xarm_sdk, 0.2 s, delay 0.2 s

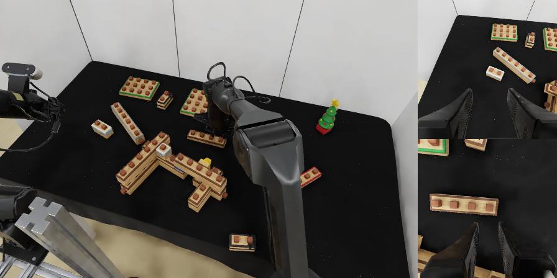R 410 -41 78, 21 3 -98, 11 -99 -1, 27. L 231 353 225, 66 12 -74, 18 -98 0, 48. Camera -133 -193 736, 60 20 -77, 32 -95 0
right.set_servo_cartesian([410.5, -41.4, 78.3, -179.6, -12.0, 6.2])
right.set_gripper_position(224)
left.set_servo_cartesian([230.9, 352.7, 225.3, 179.8, -42.1, 10.8])
left.set_gripper_position(404)

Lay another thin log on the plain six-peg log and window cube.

right.set_servo_cartesian([400.9, -44.0, 73.4, -174.8, -7.9, 23.4])
right.set_gripper_position(228)
left.set_servo_cartesian([230.8, 352.7, 225.2, 179.8, -42.1, 10.8])
left.set_gripper_position(405)
